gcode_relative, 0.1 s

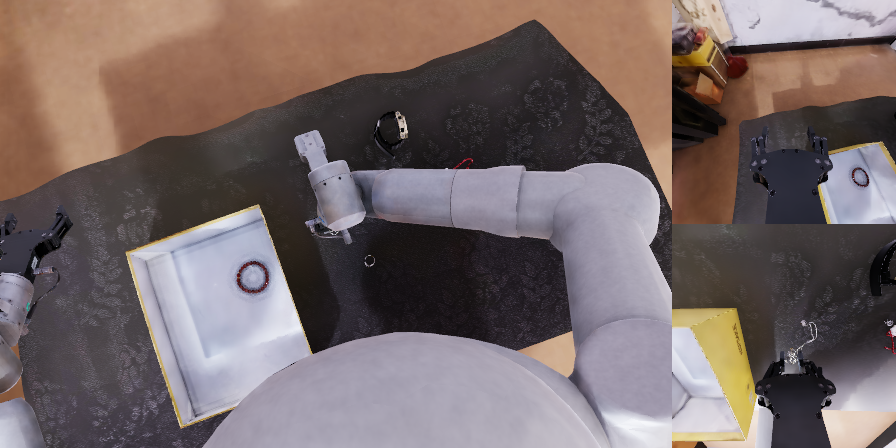R 336 -66 82, 3 2 -100, 2 -100 -2, 23. L 456 365 265, 78 -15 -60, -17 -99 2, 69. Camera 142 -6 1194, 17 -6 -98, -32 -95 0

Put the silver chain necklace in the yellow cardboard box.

T1 G91 G1 X-8.3 Y10.5 Z9.5 A-0.1 B-0.2 C3.8 S19.9
